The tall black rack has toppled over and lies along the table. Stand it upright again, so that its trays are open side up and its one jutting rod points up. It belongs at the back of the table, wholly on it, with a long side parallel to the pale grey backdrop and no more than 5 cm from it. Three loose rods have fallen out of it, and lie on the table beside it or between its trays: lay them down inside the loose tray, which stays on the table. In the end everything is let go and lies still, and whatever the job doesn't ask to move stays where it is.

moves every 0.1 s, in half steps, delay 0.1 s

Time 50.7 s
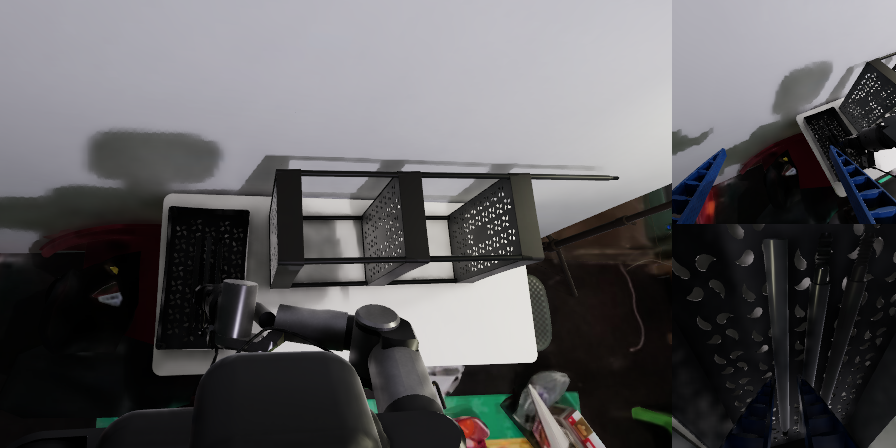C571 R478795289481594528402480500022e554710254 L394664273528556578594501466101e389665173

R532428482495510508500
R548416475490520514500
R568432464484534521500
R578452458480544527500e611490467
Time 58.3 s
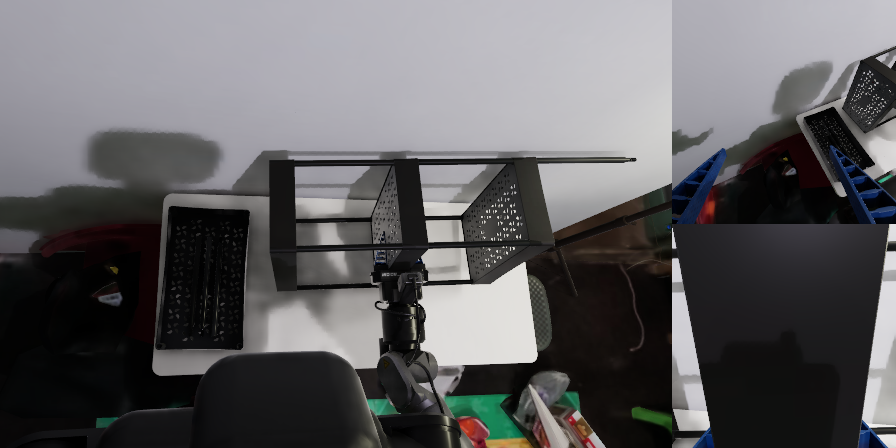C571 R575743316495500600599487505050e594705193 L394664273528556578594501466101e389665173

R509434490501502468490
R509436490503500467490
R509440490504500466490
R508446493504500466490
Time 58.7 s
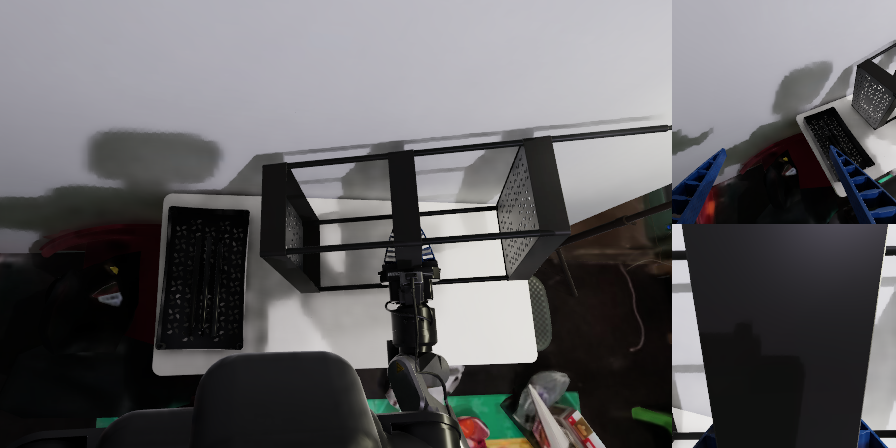C571 R577729314495499600593463505050e593702185 L394664273528556578594501466101e389665173

R506450493503500467490
R507458495502498465490
R509460495504498466490
R507472497504498466490
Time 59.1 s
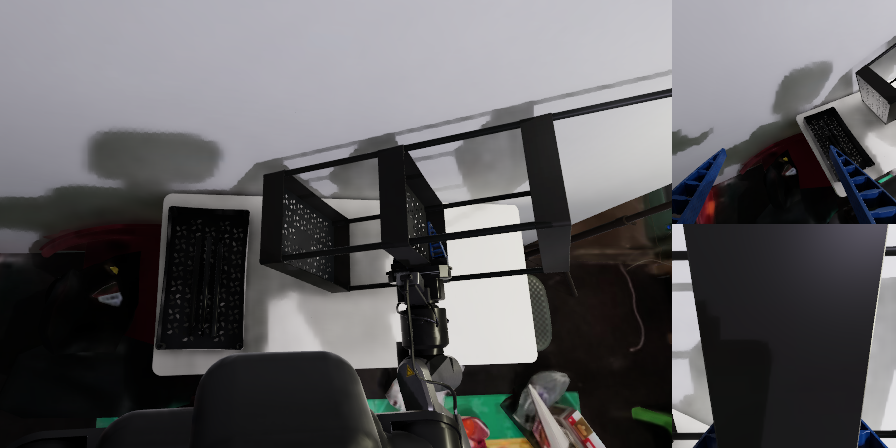C571 R578719314493497600580440504050e591700181 L394664273528556578594501466101e389665173

R506478500503498467490
R507488502503498467490
R507490502502498465490
R510502503502500465490
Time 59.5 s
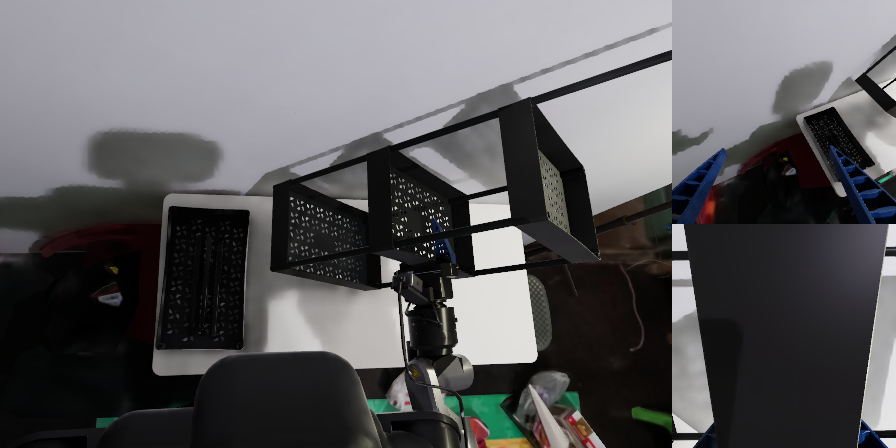C571 R580715314491496600562421503050e592699180 L394664273528556578594501466101e389665173

R508506505502500465490
R510514509502500465490
R509518512502498465490
R509526514500500466490
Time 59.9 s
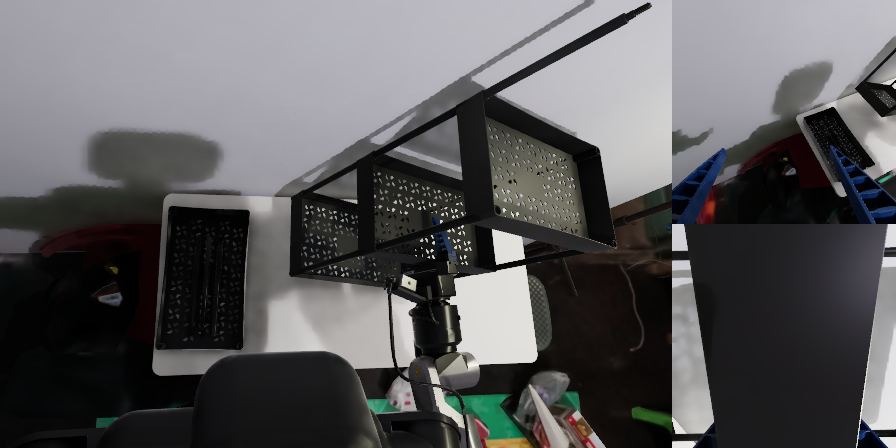C571 R582717315490497599539408501050e593699182 L394664273528556578594501466101e389665173

R506530515500500466490
R506534515500500470490
R506534515499500475490
R504530516500500478490
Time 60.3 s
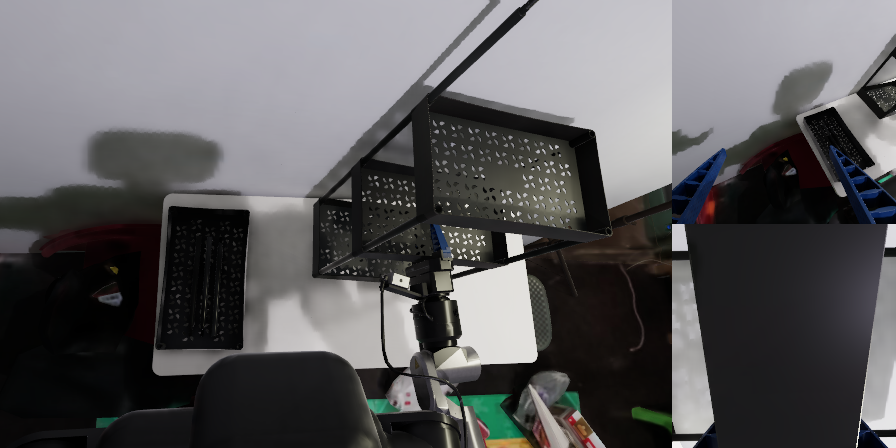C571 R583722317489499599518402501050e594700185 L394664273528556578594501466101e389665173

R503528514501500480490
R502524512501500485490
R502522510500500489490
R498512507
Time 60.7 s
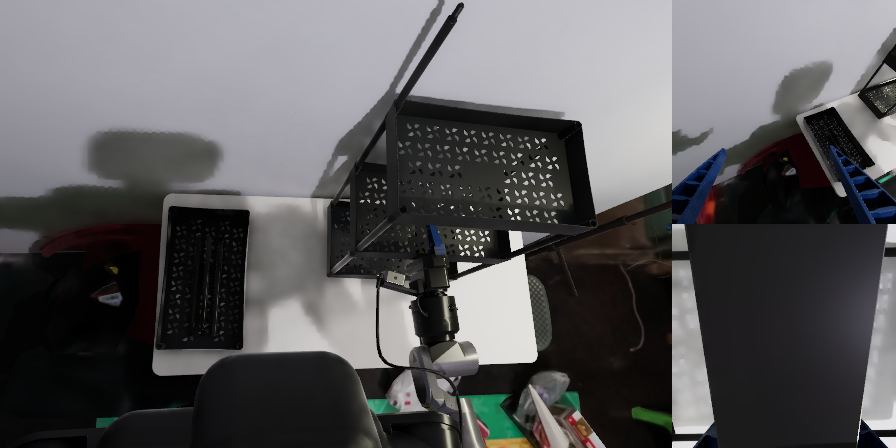C571 R585728320490501599501400501050e594702188 L394664273528556578594501466101e389665173

R497504503
hold
hold
R497504503502498499490
R496506506504494499490
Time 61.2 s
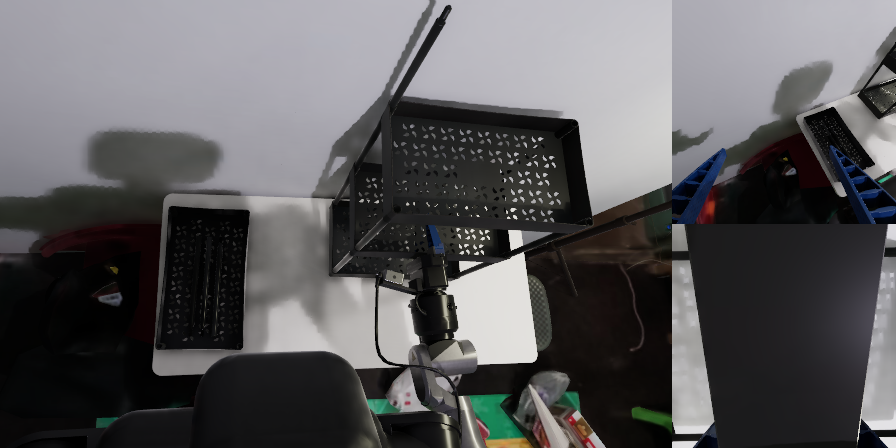C571 R585729321489500599500400500050e594703190 L394664273528556578594501466101e389665173

R498506505503494497490
R499506503
R498508501
R498508501
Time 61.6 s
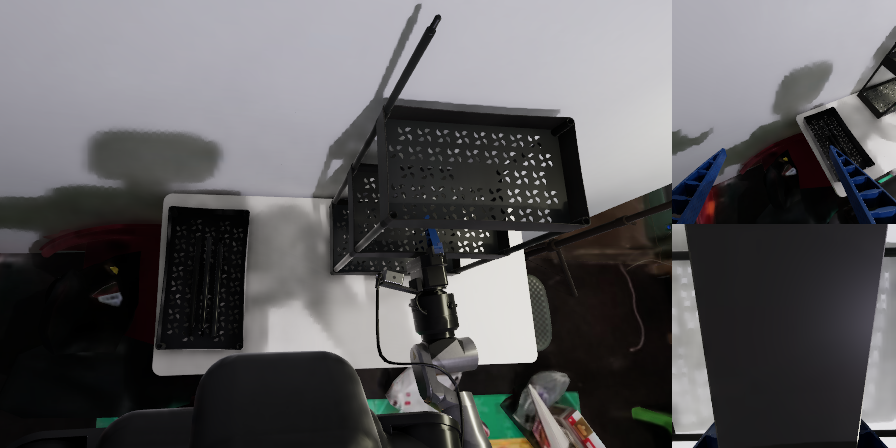C571 R584730321487499599498400499050e596702192 L394664273528556578594501466101e389665173

R498508501
R500508500
R500508500
R498508501
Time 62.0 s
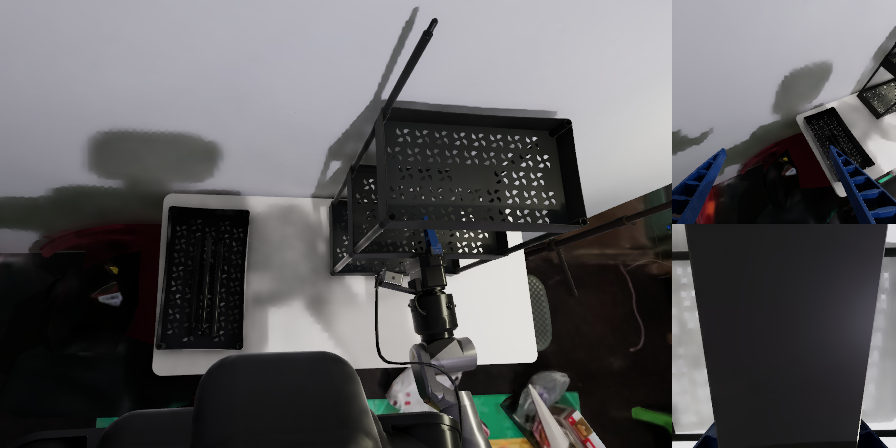C571 R584731321487499599498400499050e596703192 L394664273528556578594501466101e389665173

R498508501
R500510500
R500500500
R500500500500500500490
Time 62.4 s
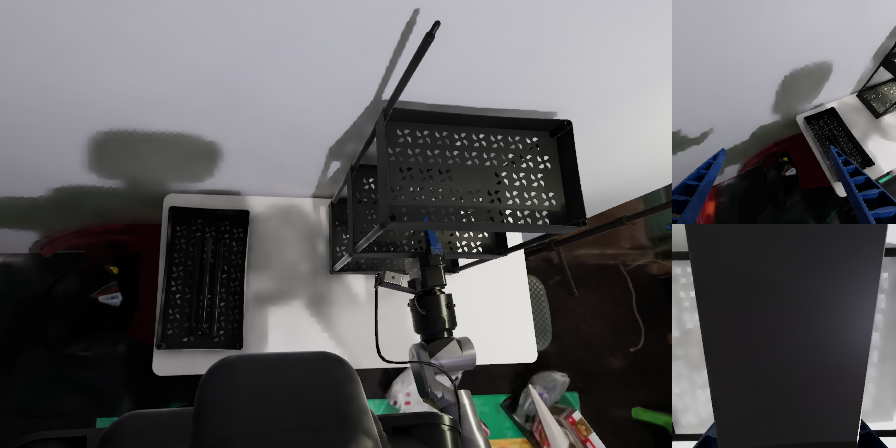C571 R584731321487498599499400498050e596703193 L394664273528556578594501466101e389665173

hold
hold
hold
hold
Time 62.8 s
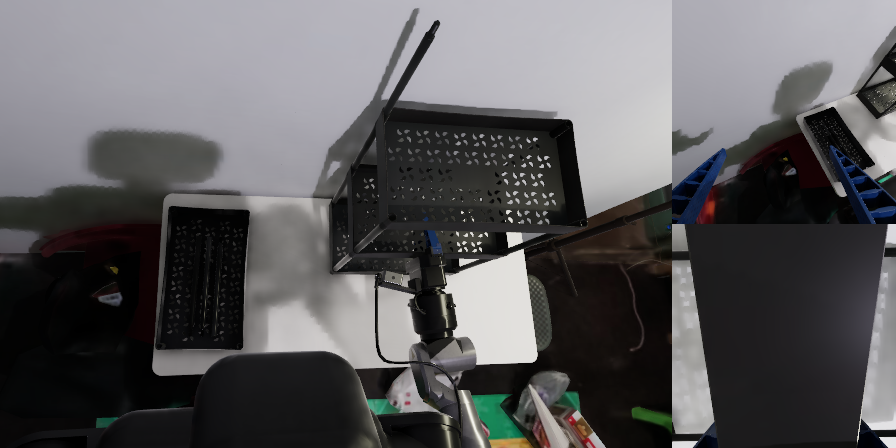C571 R584731321487498599498400498050e596703193 L394664273528556578594501466101e389665173

R500504500500500500514
R500504500500500500509
R500504500500500500529
R501510497498500501521
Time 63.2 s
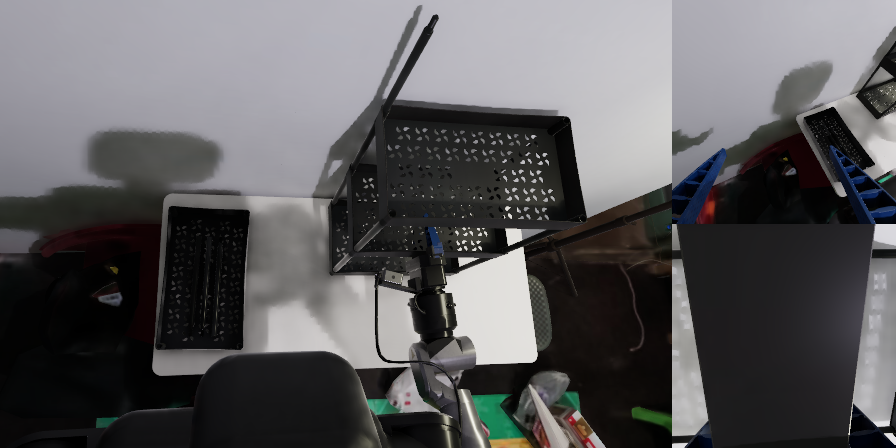C571 R584730322486497599499400496060e596703193 L394664273528556578594501466101e389665173

R501510497496500500512
R499508498
R501504497
R504504499
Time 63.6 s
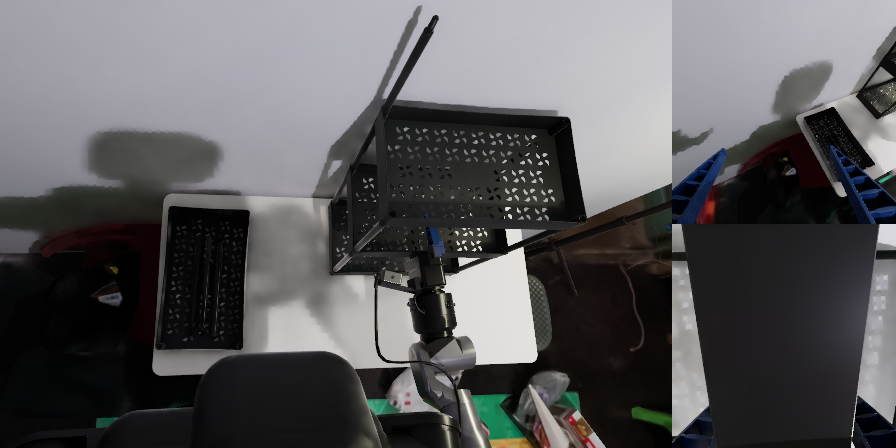C571 R584731322486498599499400497080e596703193 L394664273528556578594501466101e389665173

R502504499
R506502476
R510502453
R517502425
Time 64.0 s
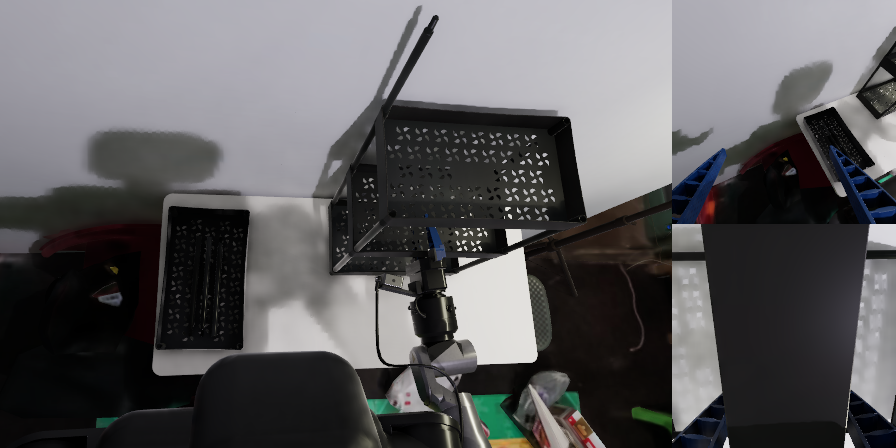C571 R585731319486498599499400498080e596701190 L394664273528556578594501466101e389665173

R521502407
R524504399
R522504400
R518504412
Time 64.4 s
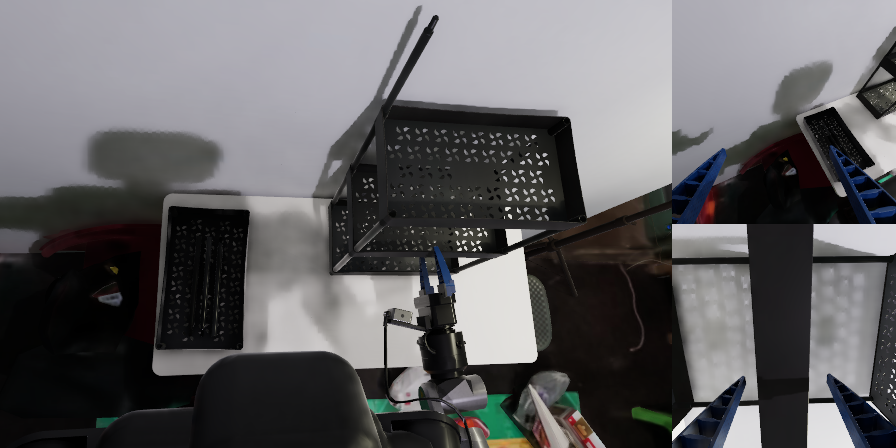C571 R589731300486497599499400497080e598693179 L394664273528556578594501466101e389665173

R516504423
R512504442
R511504455
R504502477
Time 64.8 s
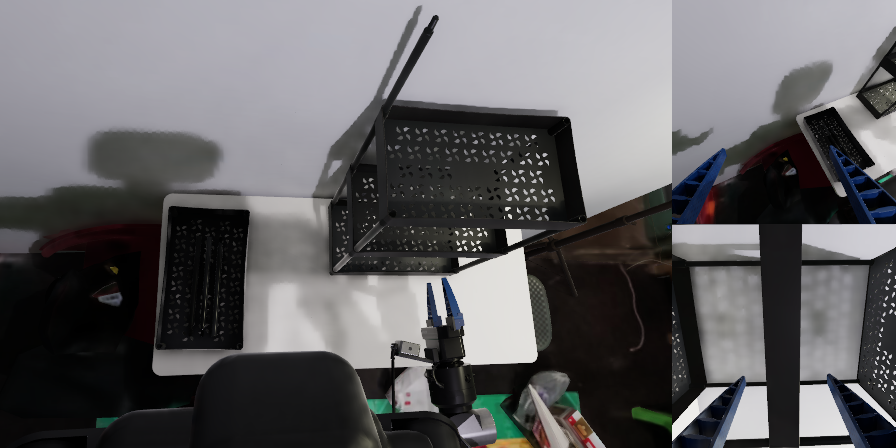C571 R592731286486498599499400497080e598685172 L394664273528556578594501466101e389665173

R502504493
hold
hold
hold
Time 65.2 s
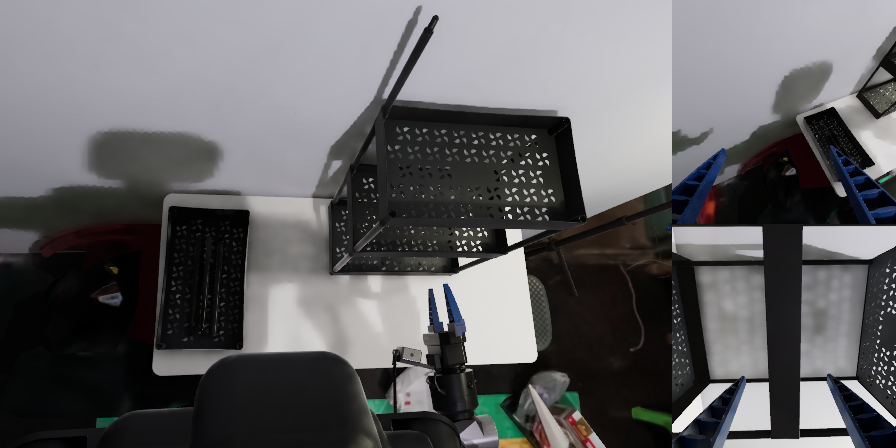C571 R593731284487498599498400498080e598684171 L394664273528556578594501466101e389665173

hold
hold
hold
hold
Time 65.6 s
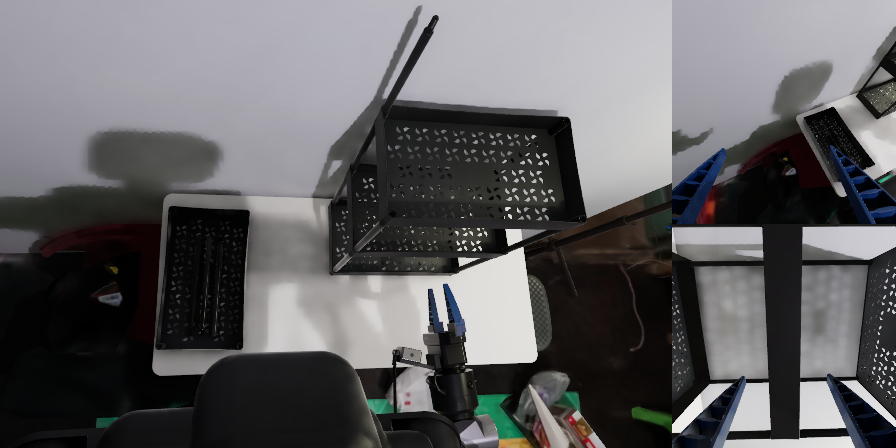C571 R593731284487498599498400498080e598684171 L394664273528556578594501466101e389665173

hold
hold
hold
hold
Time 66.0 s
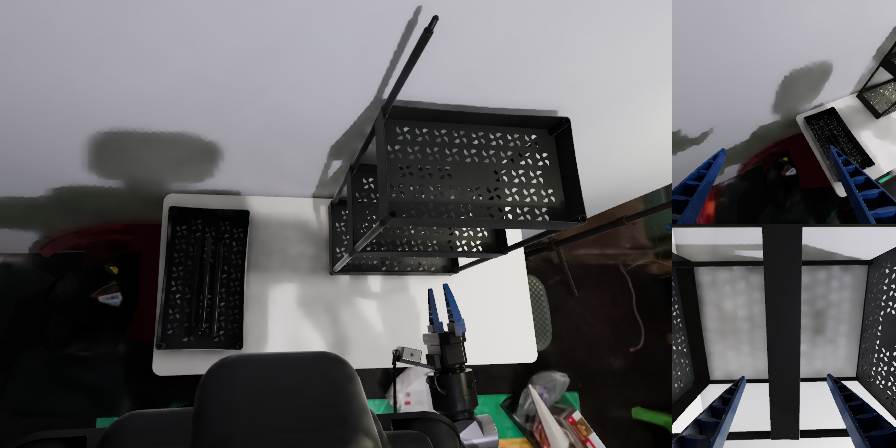C571 R593731284486498599498400498080e598684171 L394664273528556578594501466101e389665173

hold
hold
hold
hold
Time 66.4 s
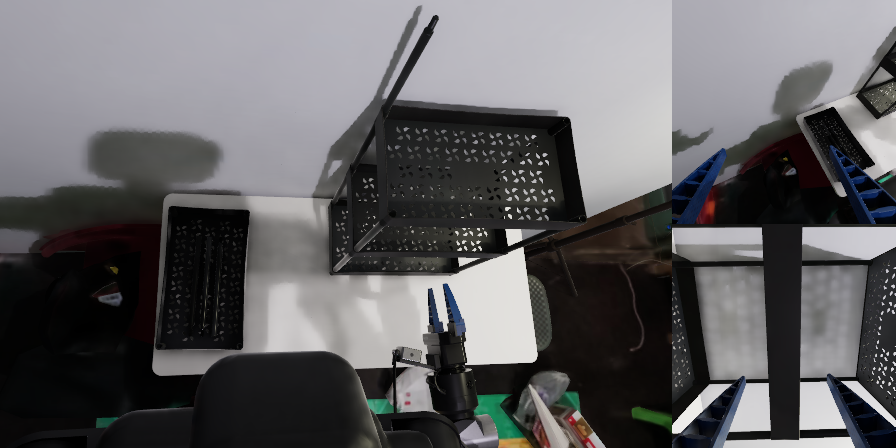C571 R593731284486498599498400498080e598684171 L394664273528556578594501466101e389665173

done
